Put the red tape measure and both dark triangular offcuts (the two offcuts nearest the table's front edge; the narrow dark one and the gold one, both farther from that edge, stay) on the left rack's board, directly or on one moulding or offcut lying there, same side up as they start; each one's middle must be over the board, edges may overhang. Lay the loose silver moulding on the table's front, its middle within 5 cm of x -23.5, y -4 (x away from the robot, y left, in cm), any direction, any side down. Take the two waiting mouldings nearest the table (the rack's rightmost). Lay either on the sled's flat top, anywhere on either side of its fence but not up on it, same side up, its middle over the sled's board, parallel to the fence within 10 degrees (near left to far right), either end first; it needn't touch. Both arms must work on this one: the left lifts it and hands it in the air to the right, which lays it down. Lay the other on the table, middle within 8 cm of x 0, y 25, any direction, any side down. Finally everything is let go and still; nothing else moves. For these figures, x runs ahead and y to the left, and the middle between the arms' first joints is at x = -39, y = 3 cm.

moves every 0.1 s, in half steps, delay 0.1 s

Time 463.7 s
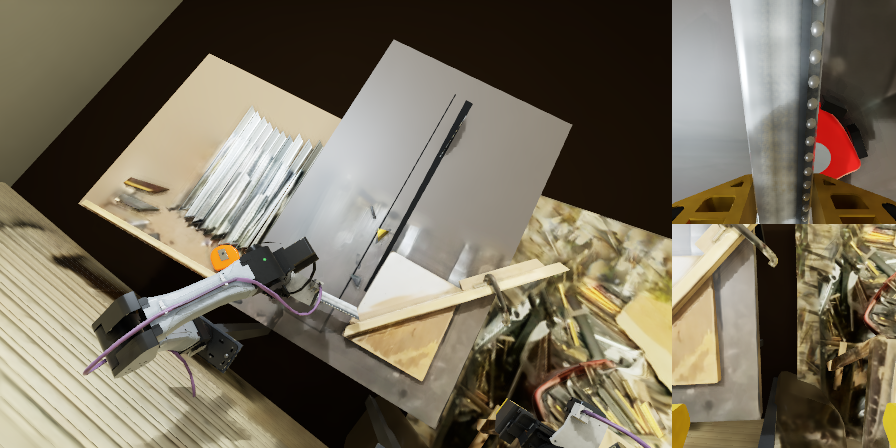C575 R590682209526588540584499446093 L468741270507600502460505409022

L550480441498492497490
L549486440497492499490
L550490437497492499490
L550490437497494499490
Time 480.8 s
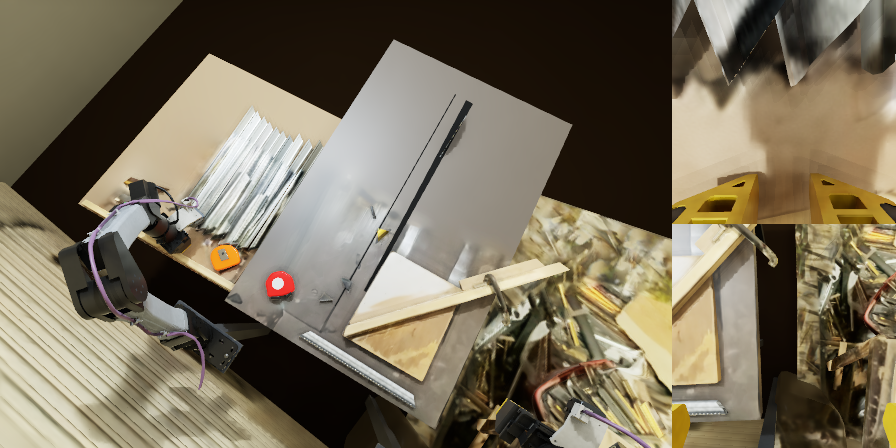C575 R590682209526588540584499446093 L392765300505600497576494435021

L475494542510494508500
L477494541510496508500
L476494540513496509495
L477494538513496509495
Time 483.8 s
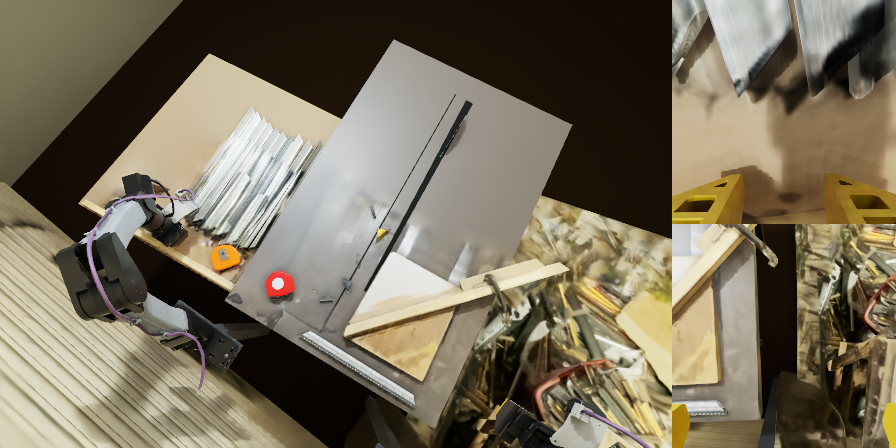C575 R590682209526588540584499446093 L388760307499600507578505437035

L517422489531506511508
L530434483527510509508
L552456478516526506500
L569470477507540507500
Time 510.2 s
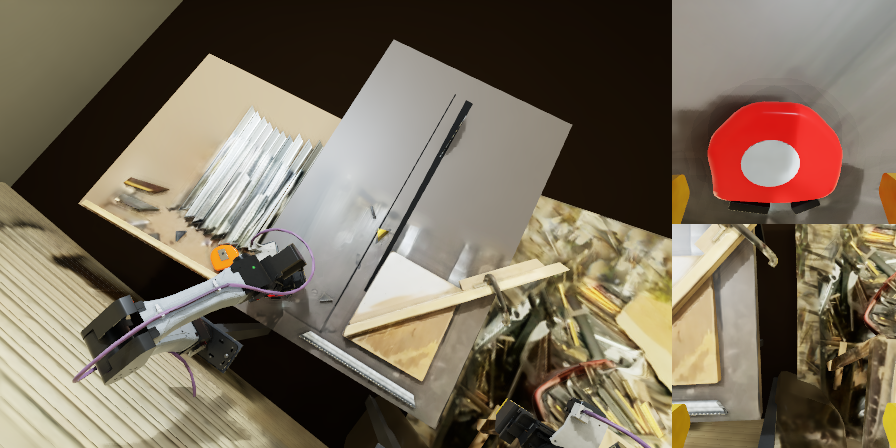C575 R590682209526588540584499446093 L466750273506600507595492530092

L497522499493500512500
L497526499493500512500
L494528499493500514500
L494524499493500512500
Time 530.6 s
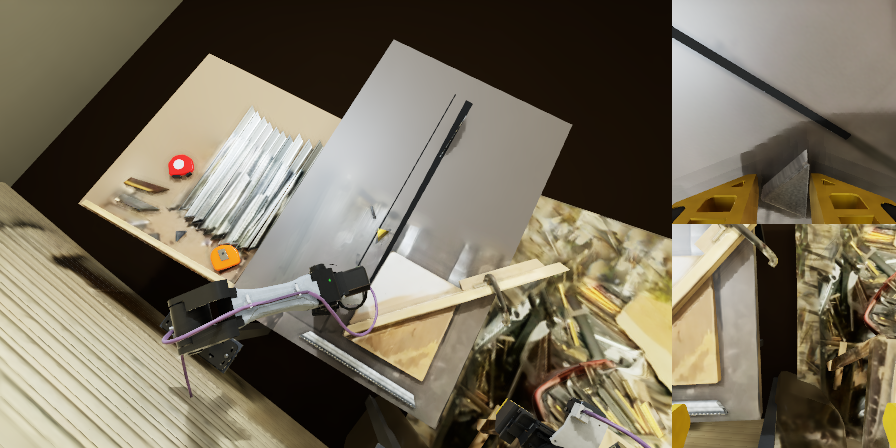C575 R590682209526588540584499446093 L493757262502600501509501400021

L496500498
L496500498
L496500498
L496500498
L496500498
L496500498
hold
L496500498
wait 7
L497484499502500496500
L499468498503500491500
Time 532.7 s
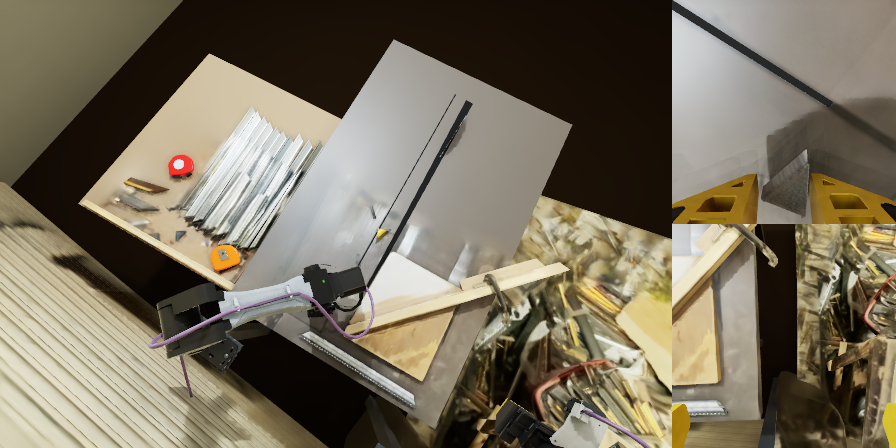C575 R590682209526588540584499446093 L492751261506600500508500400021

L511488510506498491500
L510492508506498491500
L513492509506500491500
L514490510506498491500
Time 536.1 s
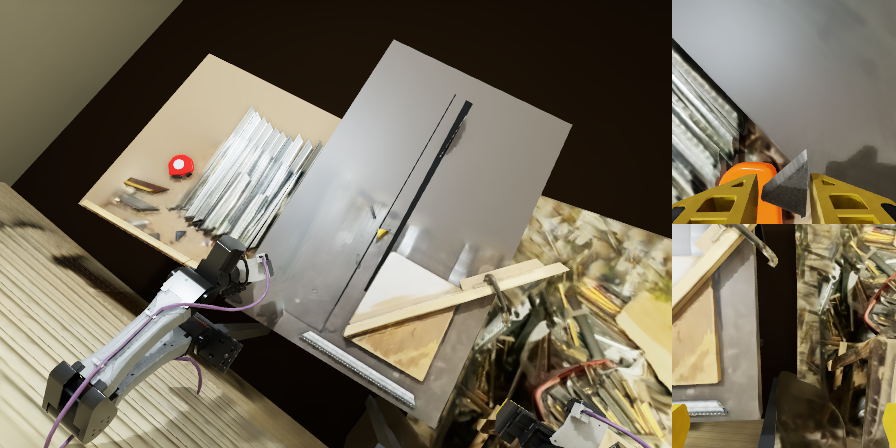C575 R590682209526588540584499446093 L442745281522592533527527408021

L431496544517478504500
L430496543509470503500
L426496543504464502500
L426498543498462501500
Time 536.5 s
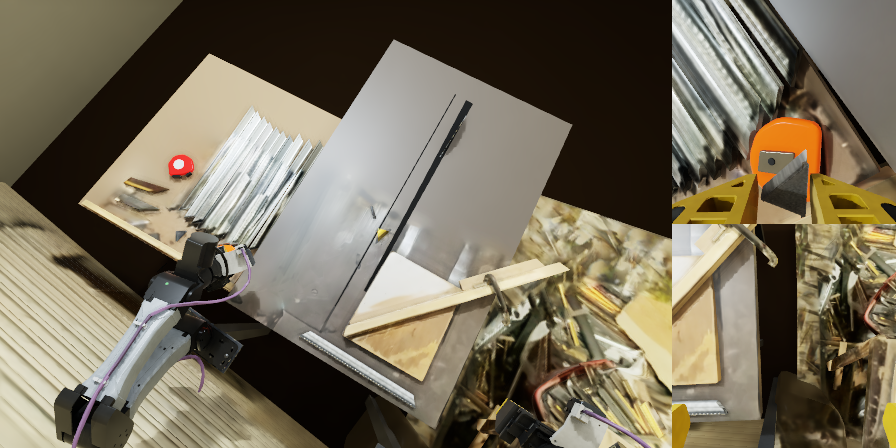C575 R590682209526588540584499446093 L428745288513589543544534417021

L426496543496462500500
L428492547494462499500
L429482555497464499500
L427478561499464498500
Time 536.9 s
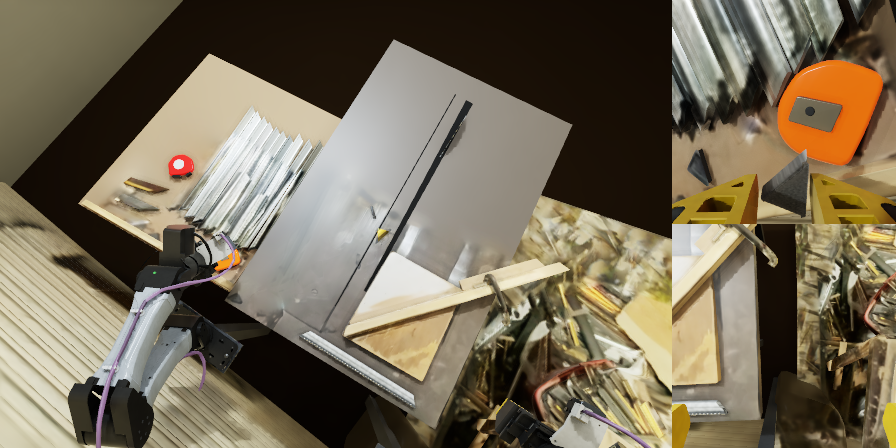C575 R590682209526588540584499446093 L416748290502592538560529426021

L428490558492468498500
L429504555486470497500
L450532544475480495500
L470546534472488494500
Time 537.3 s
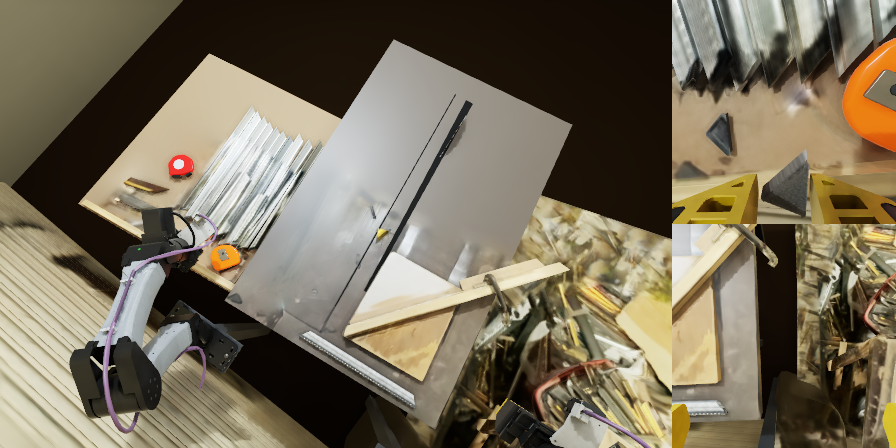C575 R590682209526588540584499446093 L404749295496596529575522437021

L486540526480496494500
L490534521482498495500
L490528521485498495500
L492530522485498495500
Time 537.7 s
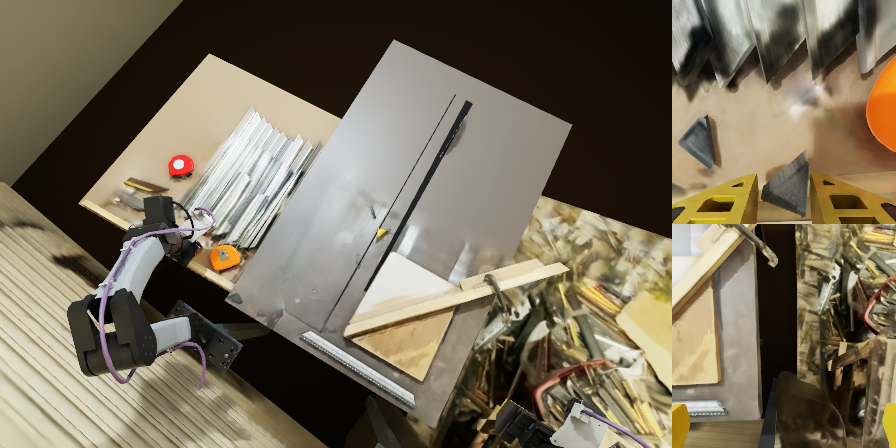C575 R590682209526588540584499446093 L402757296498599513577510437021

L496528517488500496500
L495518515492500495500
L495514515493500497500
L496514517493500497500
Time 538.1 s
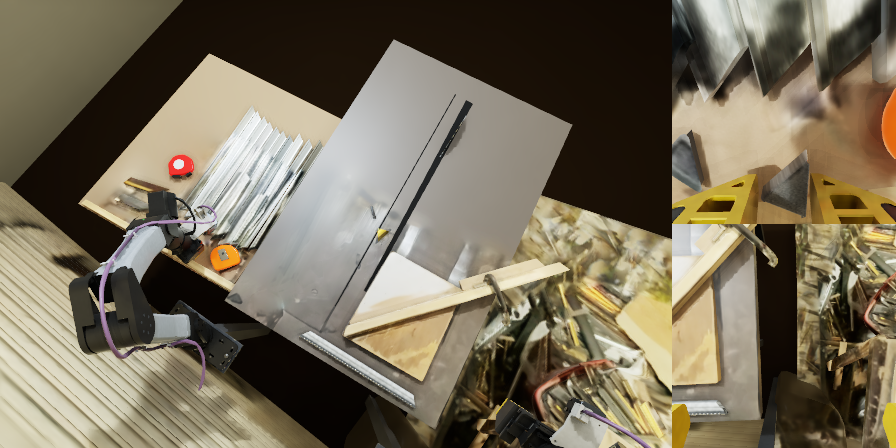C575 R590682209526588540584499446093 L402760296499600508577505437021

L496518517492500495500
L497520514491500497500
L497520514491500497500
L497514514493500497500
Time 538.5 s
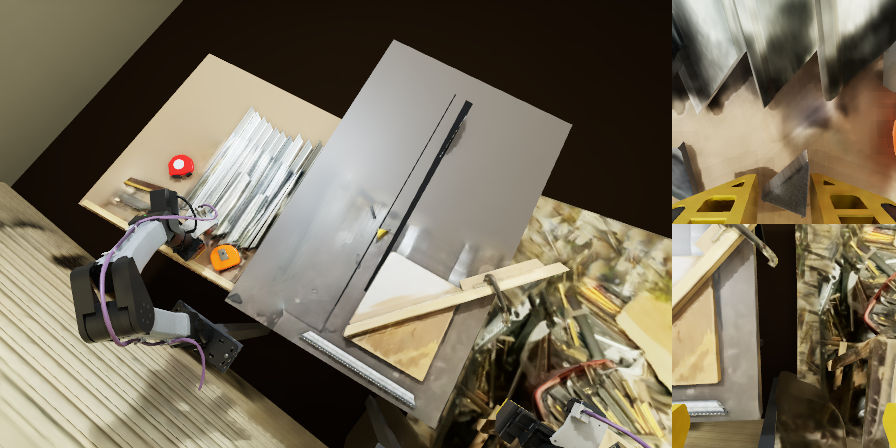C575 R590682209526588540584499446093 L402763297500600503577502437021

L498508511
L498504511
L498504511
L498504511
L498504511
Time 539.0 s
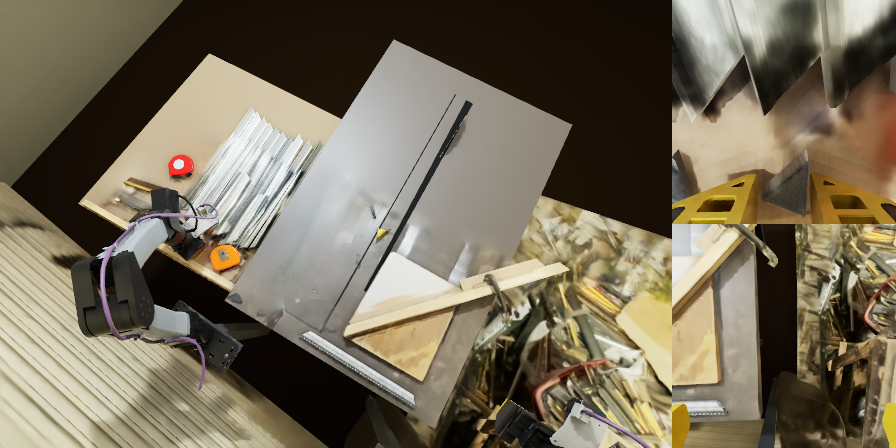C575 R590682209526588540584499446093 L402764297501600502577501437021

L498504508
L499502503499500498514
L500502500499500498514
L502500499499500498509
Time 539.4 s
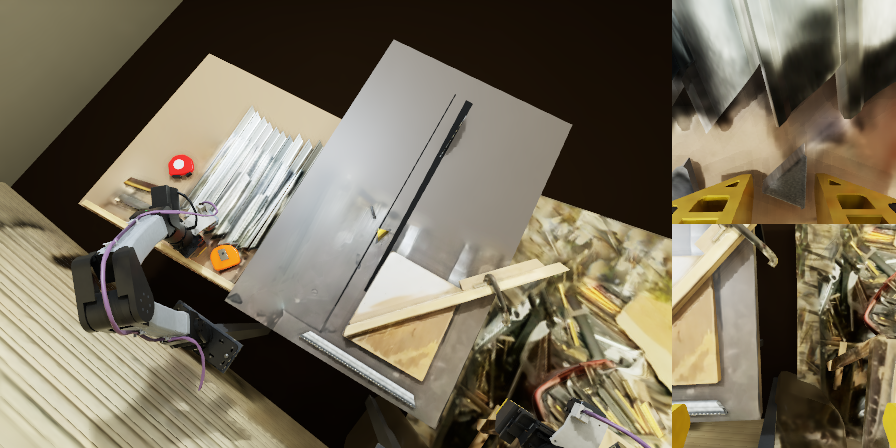C575 R590682209526588540584499446093 L402764298501600502578501437030

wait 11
L502474499511500502500
L500448500524500504500
L506428498532496506500
L513424491535492506500
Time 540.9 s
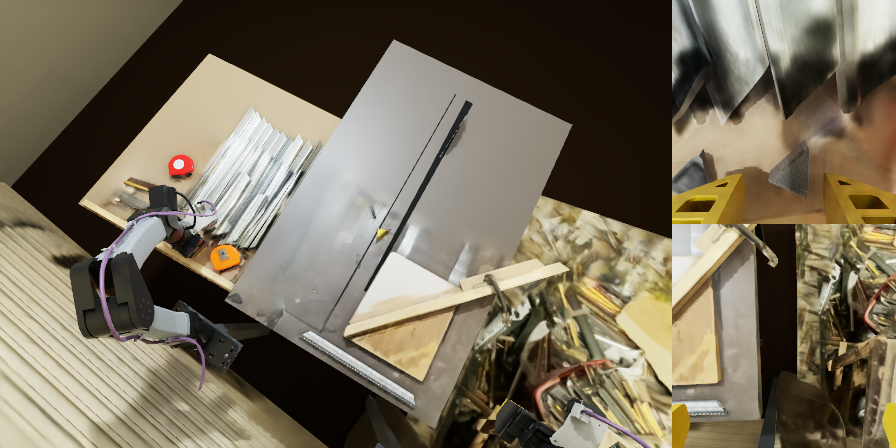C575 R590682209526588540584499446093 L401760300500600508577505437035

L524454482520476501500
L531482475505460497500
L542500473496448493500
L543504470492442495500
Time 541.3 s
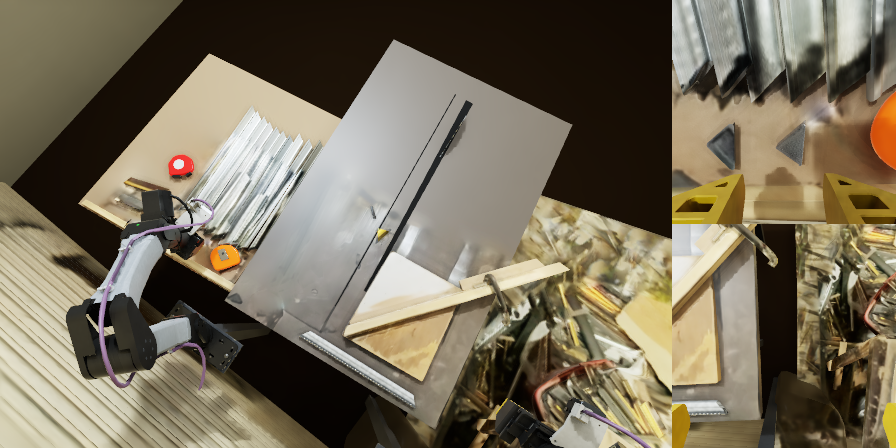C575 R590682209526588540584499446093 L406752300498598519584512448035

L541504471493436497540
L538502471494434502540
L536500475493432504538
L534500476494430506518
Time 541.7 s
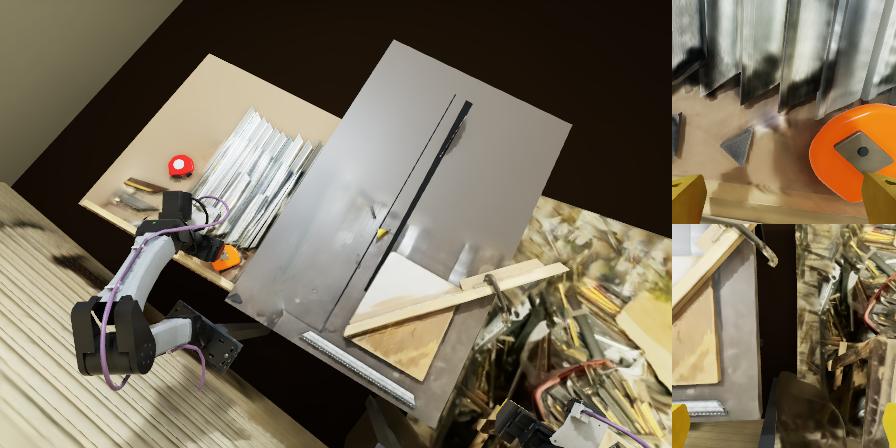C575 R590682209526588540584499446093 L414752297499599514594506467078

L518498484497446507510
L514498489499450510500
L512496492500454512500
L516496495500458512500
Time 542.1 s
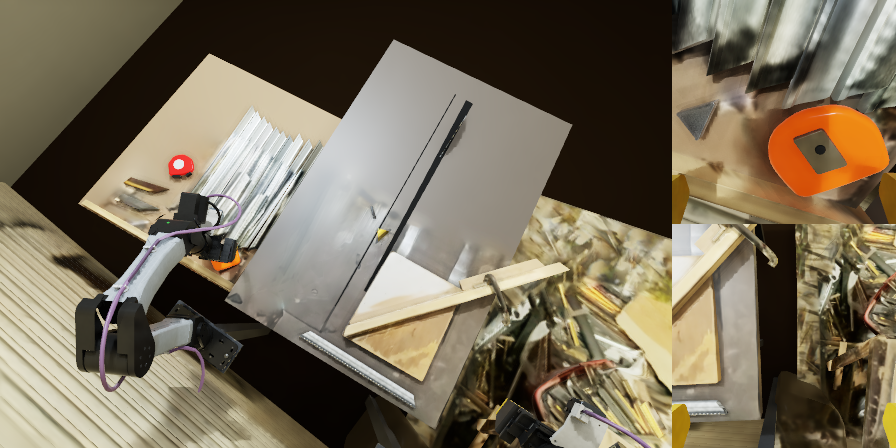C575 R590682209526588540584499446093 L419752294496600509599505490092

L509494499502464511500
L504496500503468512500
L504496500503470512500
L507496500503472512500
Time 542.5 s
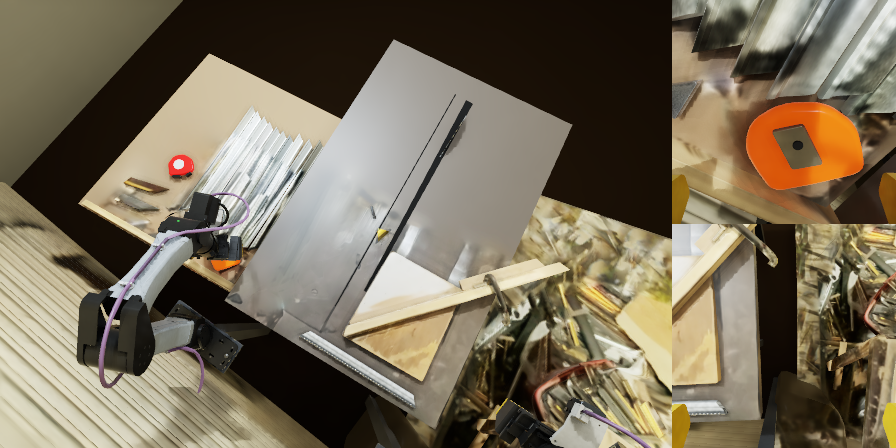C575 R590682209526588540584499446093 L422752293493600506600507504092

L507494500503472512500
L504494502505476511500
L498496501505482511500
L492496503505488511500
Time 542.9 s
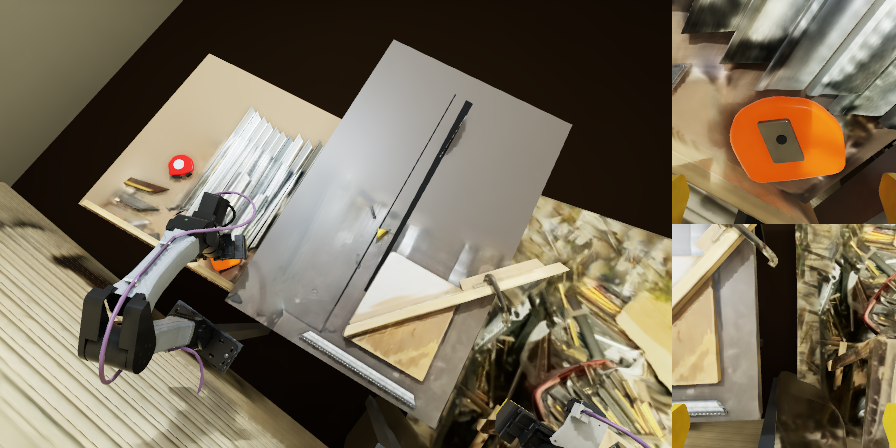C575 R590682209526588540584499446093 L425752293491600504599508514092

L491496504505492511500
L492496505504496509500
L492496505505496508500
L493496504505498508500
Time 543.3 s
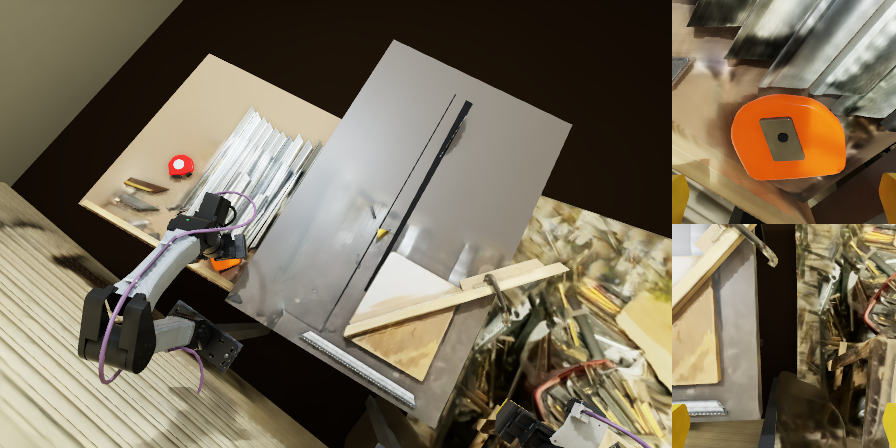C575 R590682209526588540584499446093 L424752293489599504598510518092

L495498503504498507500
L497498502
hold
hold
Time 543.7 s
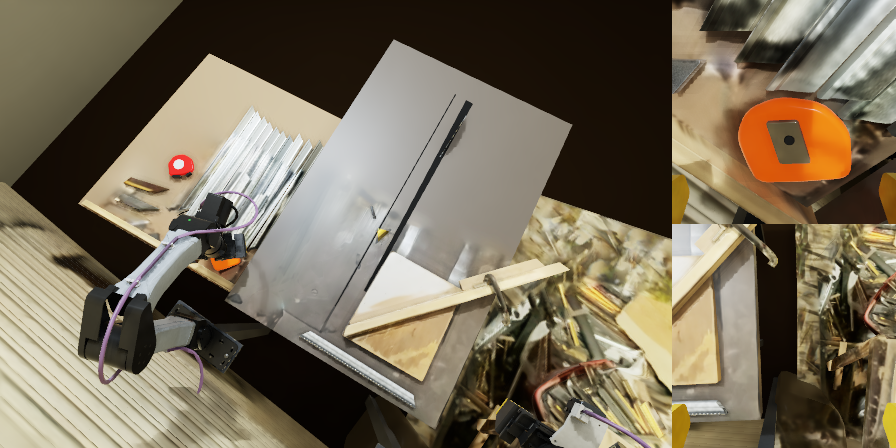C575 R590682209526588540584499446093 L423752293486599505597513519092

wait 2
L501506502497500499500
L501512502493500500500
L499516503491500501500
L499522503488500500500
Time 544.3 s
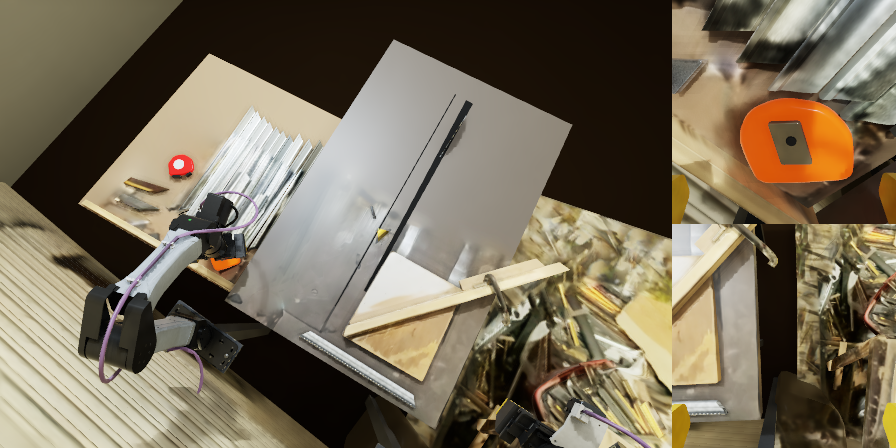C575 R590682209526588540584499446093 L423753293485599504597514519092

L499518503491502501500
L500518504491502501500
L502518506491502501500
L500520507488500500500
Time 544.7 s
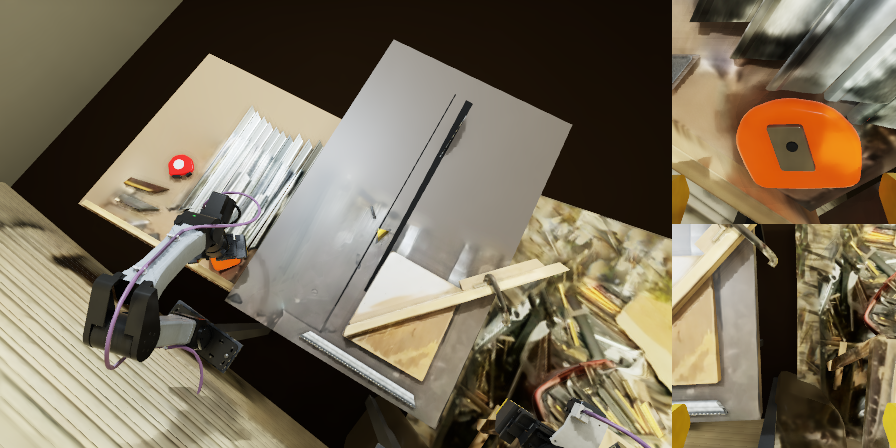C575 R590682209526588540584499446093 L423755292484599498597516518092

L499520506488500500500
L500520504488500500500
L501520502488502500500
L501522502488502500500
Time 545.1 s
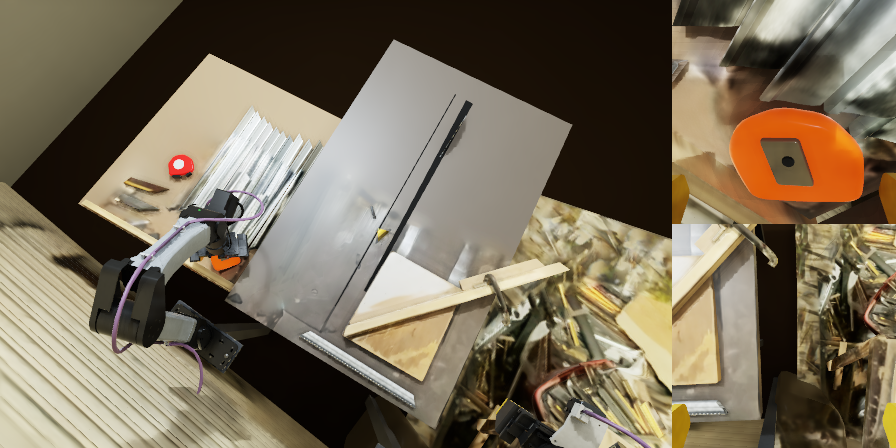C575 R590682209526588540584499446093 L423758293483598494597518517092

L500520500488502500500
L500514500493502500500
L500510500
L497506507497500499500
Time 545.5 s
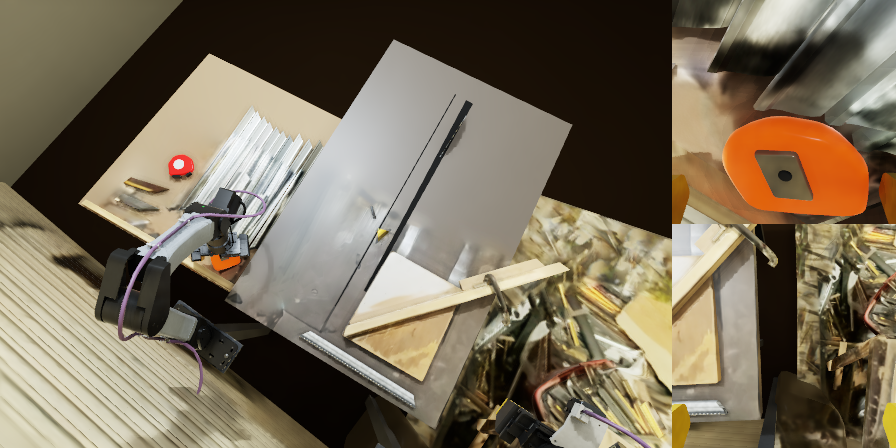C575 R590682209526588540584499446093 L423760293482598490597520516092

L497506514
L497506514497498499500
L497508514
L494508513497498499500
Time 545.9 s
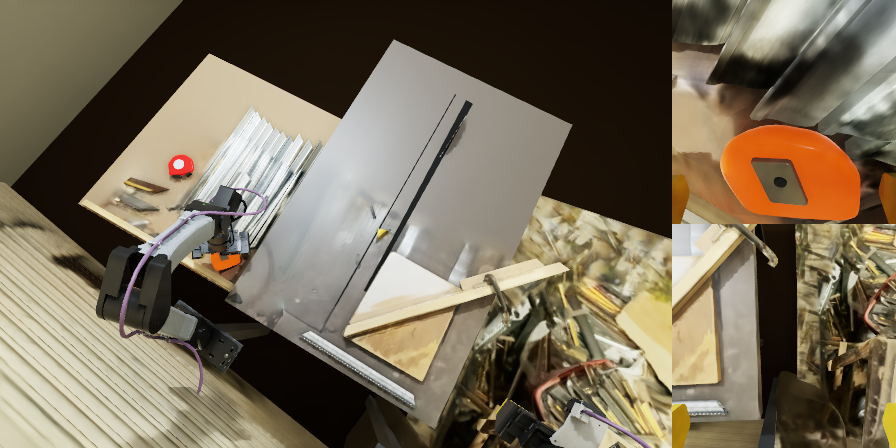C575 R590682209526588540584499446093 L423760294482598490597519517092

L495508510
L493506507
L493508504
L494508502
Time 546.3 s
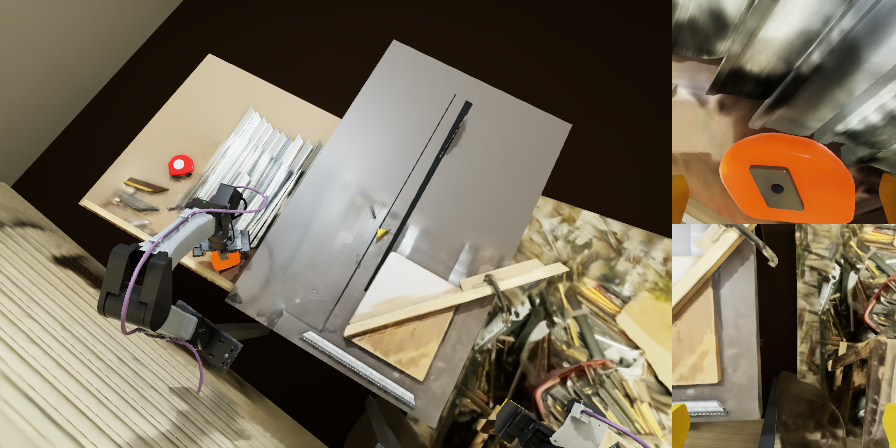C575 R590682209526588540584499446093 L423760296482598491597519517092

L494508502
L494508502
L494508502
L496508498
L498506497
L500500500500500500500
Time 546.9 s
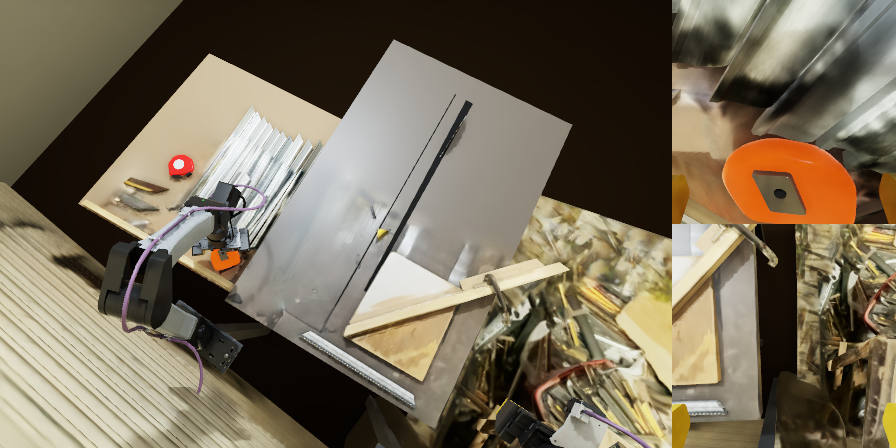C575 R590682209526588540584499446093 L423760296483598490597519517092

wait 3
L500500493
L500500488500502500500
L500500481
L499500479
L499506477498504501500
L499510472496504500500
L499510472496504500500
L499510472496504500500
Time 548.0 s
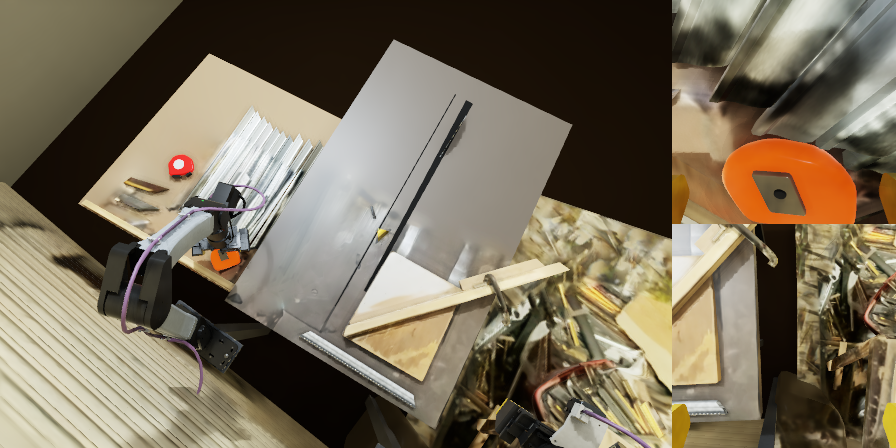C575 R590682209526588540584499446093 L423760296483598491597519517092

L499510472494504502500
L499510472494504502500
L499510472494502502500
L497510473494502502500
L497510473494502502500
L497510473494502502500
L499510472494504502500
L499510472494504502500
L499510472494502502500
L497510473494502502500
L497510473494502502500
L499500484500502500500
L501490494506502498500
L500484488508502497500
L500480481509502496500
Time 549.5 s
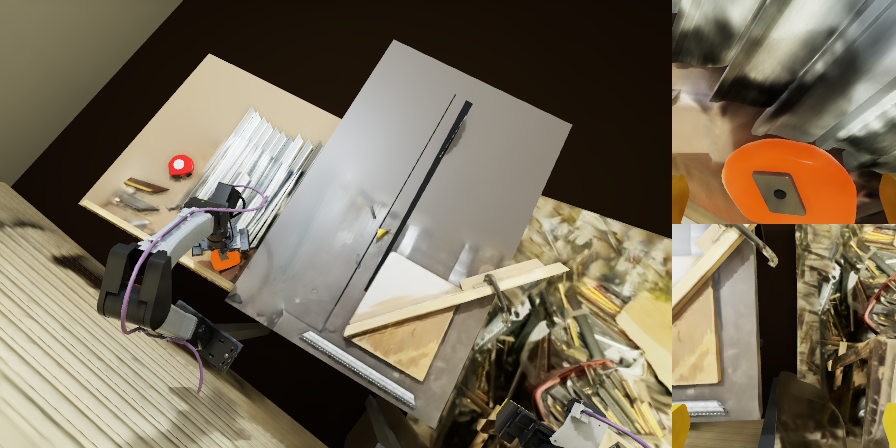C575 R590682209526588540584499446093 L423760296483598491597518517092

L500486478506504498500
L501496480500504500500
L503504482
L501510483494504502500
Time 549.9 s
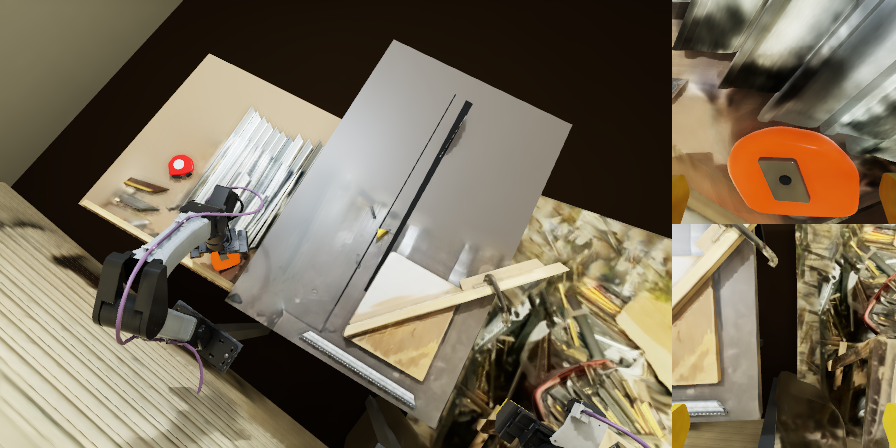C575 R590682209526588540584499446093 L423759295483598494597518518092

L501516483491502501500
L501522483488502503500
L502516484491502501500
L503506491
L504498495
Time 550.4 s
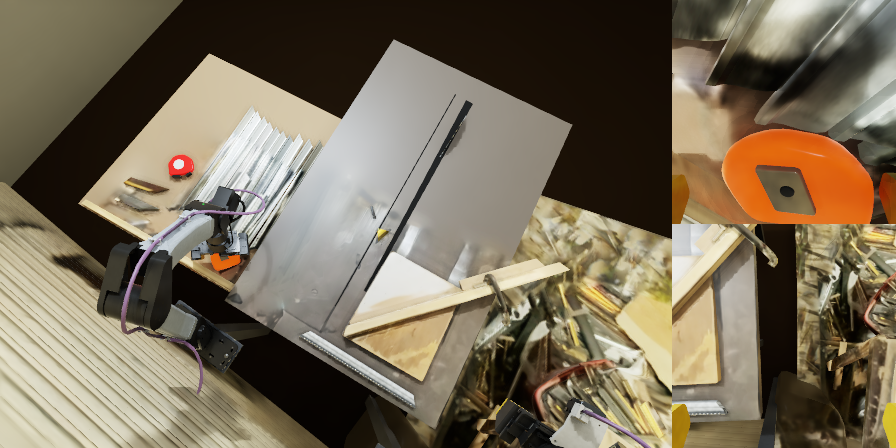C575 R590682209526588540584499446093 L422762293482598488597520517092

L505498497
L505498497
L505498497
L505498497
L502498496
L502498496
L502498496
L502498496
L502498496
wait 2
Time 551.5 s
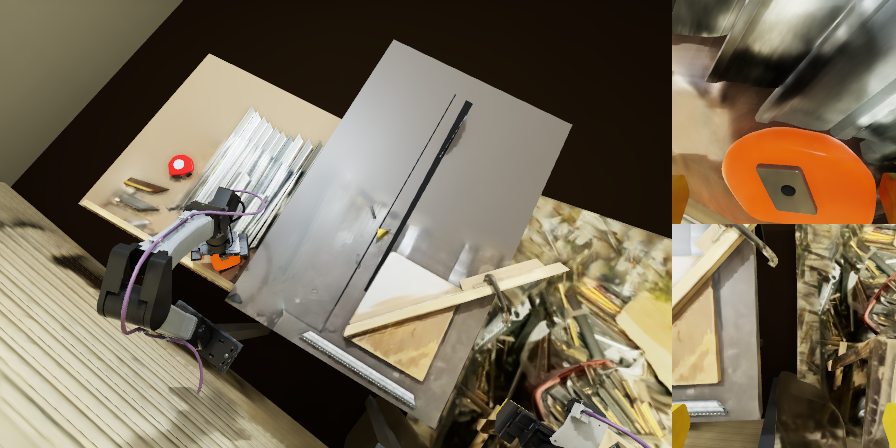C575 R590682209526588540584499446093 L422762293482598488597520517092

hold
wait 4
L500500507
L500500514
L500500522500498500500
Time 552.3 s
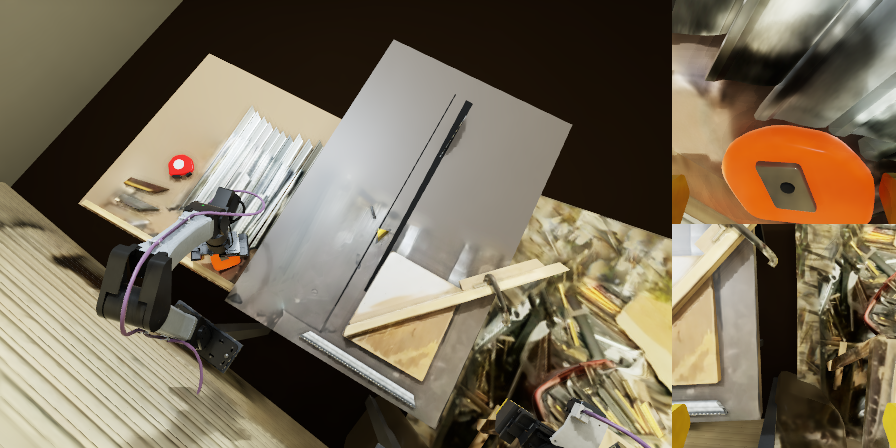C575 R590682209526588540584499446093 L422761293482598489597520516092

L501500528
L506502534503498501500
L506504532
L506506527
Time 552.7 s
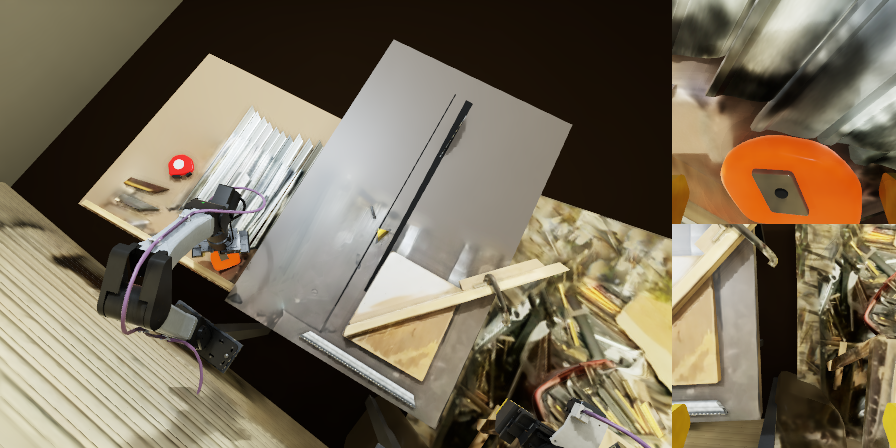C575 R590682209526588540584499446093 L423761295483598490597519516092

L508506528500500500500
L511506528
L513506527
L511506524
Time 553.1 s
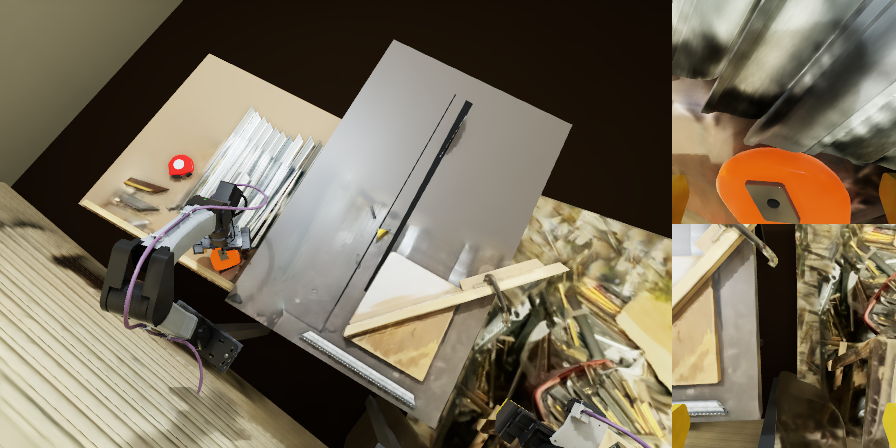C575 R590682209526588540584499446093 L424761298483598491597519516092

L507506519
L504506514
L503506512
L502506511
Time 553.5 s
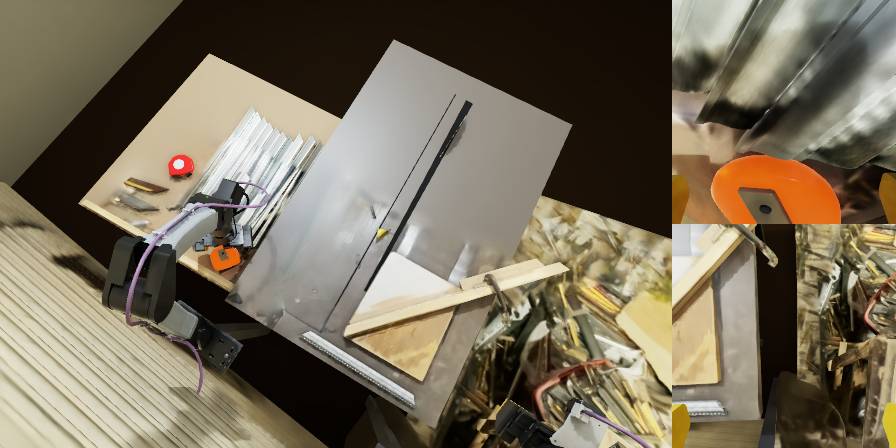C575 R590682209526588540584499446093 L425761299483598491597518515092

L502504511
L501504509
L500502504
hold
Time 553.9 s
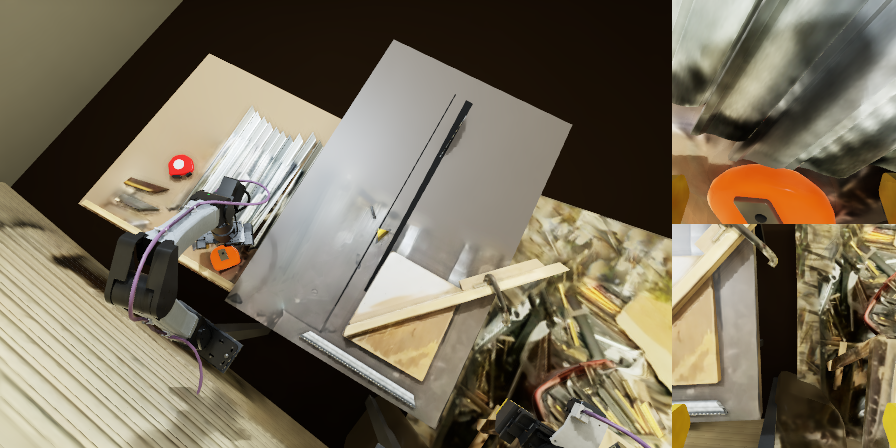C575 R590682209526588540584499446093 L425762301483598491597519515092

hold
hold
hold
hold
hold
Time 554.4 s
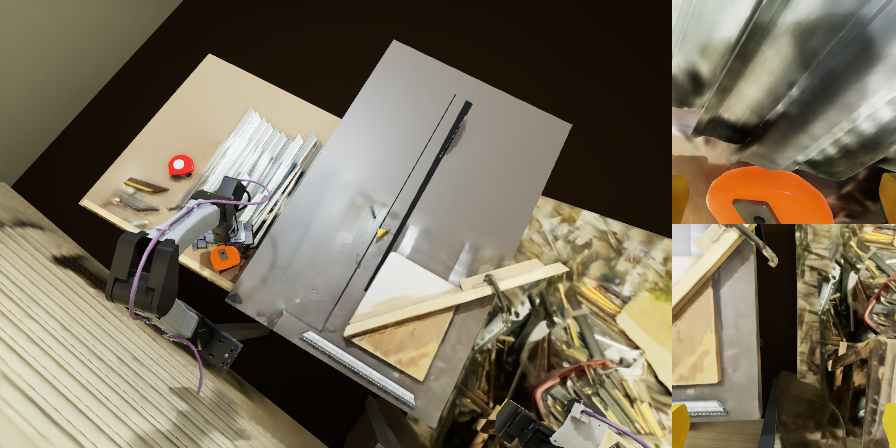C575 R590682209526588540584499446093 L425762301483598491597519516092

L503500508500502500500
L509500518503504501500
L515500526
L517500530504504500500
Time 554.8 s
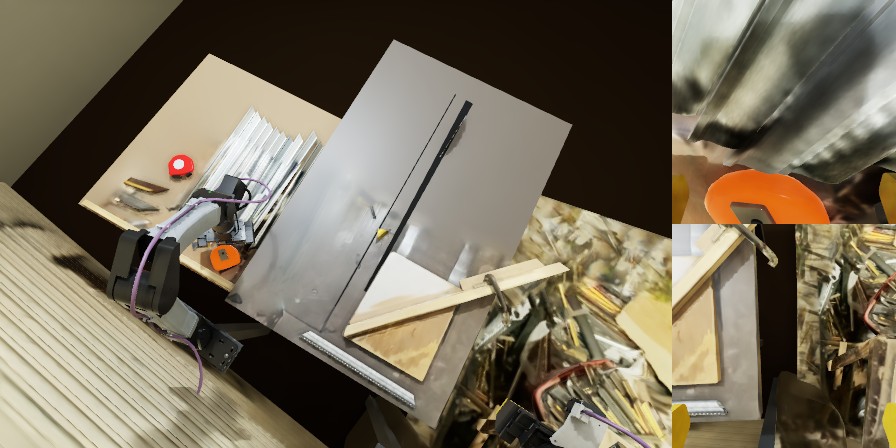C575 R590682209526588540584499446093 L426762302483598491597519516092

L515500531504504500500
L515500531504504500500
L511500521
L510500520
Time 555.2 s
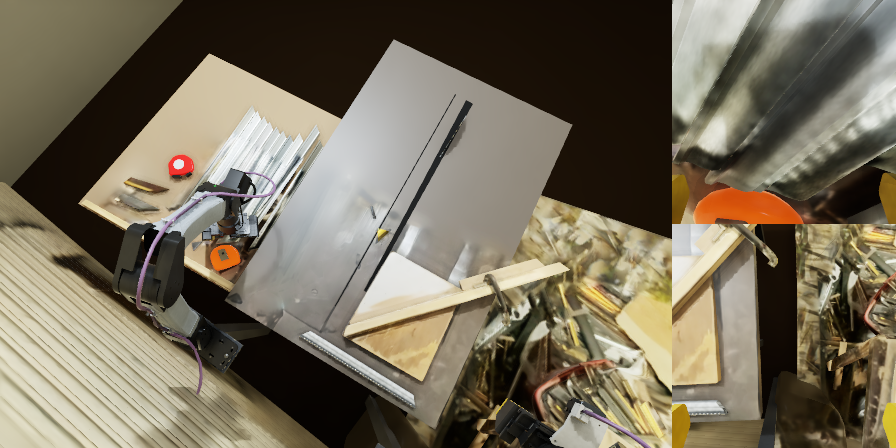C575 R590682209526588540584499446093 L428762307483598493597518514092

L508500516503502498500
L509500518
L506500513
L508502516503504501500
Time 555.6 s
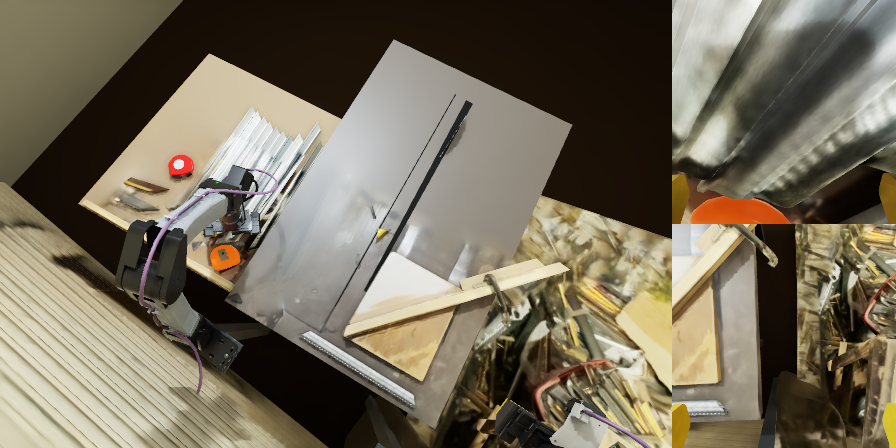C575 R590682209526588540584499446093 L430762310483598494597517514092

L508502516
L512502518504504500500
L509500518
L506500513
